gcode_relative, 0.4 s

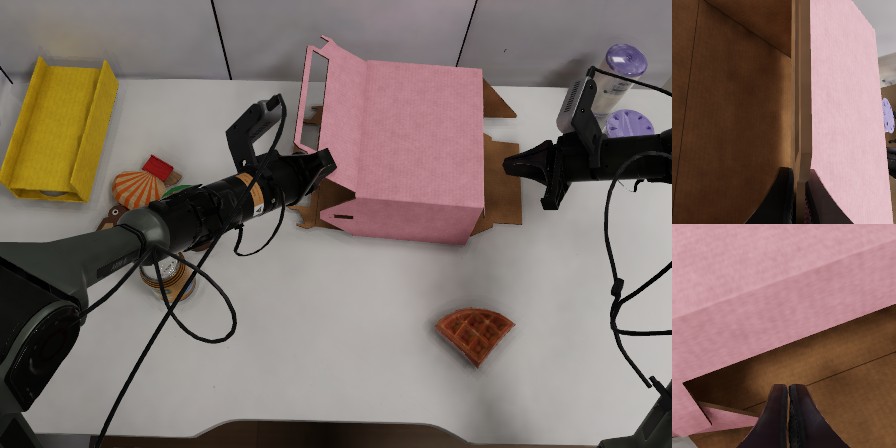R 443 -263 101, 24 79 -57, 91 -39 -15, 0. L 410 15 159, 58 -67 -47, -5 -60 79, 2. Camera 10 5 863, 40 -1 -91, 0 -100 1

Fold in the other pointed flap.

T1 G91 G1 X44.7 Y-13.3 Z65.5 A-7.5 B-12.8 C1.9 S0.0
T2 G91 G1 X1.2 Y1.1 Z-0.4 A-0.1 B0.4 C0.2 S0.0
